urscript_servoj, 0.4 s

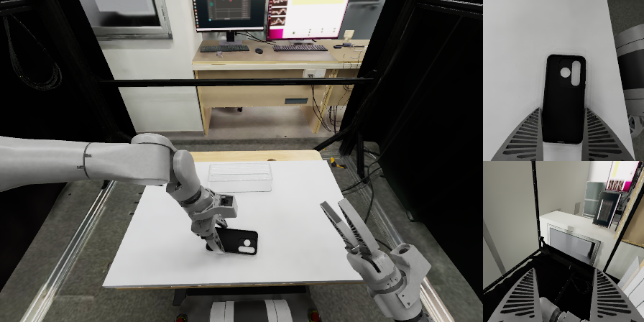R joints -105 -16 12 -108 81 -13 69, 299 -201 241, 77 47 43, 52 -8 -85, 103. L joints -21 58 99 -135 -34 62 -31, 330 80 21, -2 -24 -97, -100 8 0, 75. Base. Camera 50 27 641, 71 -2 -70, -3 -100 0
servoj([-1.8246, -0.2859, 0.2137, -1.8767, 1.4203, -0.2273, 1.2080]) # right
rq_move(36) # right
servoj([-0.3725, 1.0080, 1.7322, -2.3613, -0.6013, 1.0828, -0.5351]) # left
rq_move(96) # left
set_base([0.000, 0.000, 0.0000])

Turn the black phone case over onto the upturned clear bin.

servoj([-1.7734, -0.3401, 0.2168, -1.8745, 1.4188, -0.2611, 1.1670]) # right
rq_move(35) # right
servoj([-0.4195, 1.0646, 1.6663, -2.3934, -0.6863, 1.0633, -0.6065]) # left
rq_move(181) # left
